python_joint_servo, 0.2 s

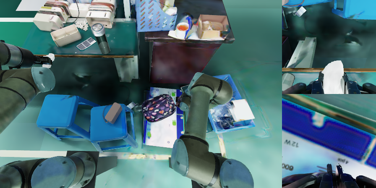R joints 68 14 71 -170 -84 -129, 541 -352 189, -5 13 -99, -95 -30 1, 9. L joints 97 -99 130 -150 -94 6, 471 476 996, 50 0 -87, 0 100 0, 30. Camera 71 7 1531, 40 1 -91, 1 -100 -1
right.servo_j([1.185, 0.246, 1.239, -2.975, -1.466, -2.251])
right.gripper.move(0.009)
left.servo_j([1.693, -1.733, 2.262, -2.627, -1.641, 0.113])
left.gripper.move(0.030)

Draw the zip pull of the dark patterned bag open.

right.servo_j([1.185, 0.246, 1.239, -2.976, -1.467, -2.251])
right.gripper.move(0.024)
left.gripper.move(0.000)
